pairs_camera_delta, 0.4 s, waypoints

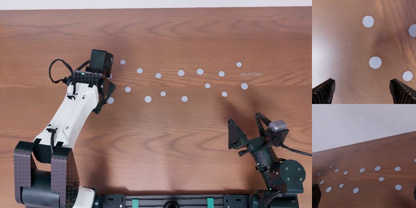R 252 46 737, -32 -86 39, 91 -17 38, 96. L -191 -23 860, -21 9 97, 53 -82 19, 48. Camera 906, -4 -33 -94

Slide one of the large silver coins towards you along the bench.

L: position x=+21 y=-26 z=+48 rotation rx=-11.0 ry=+10.9 rz=-16.6 grip=-10
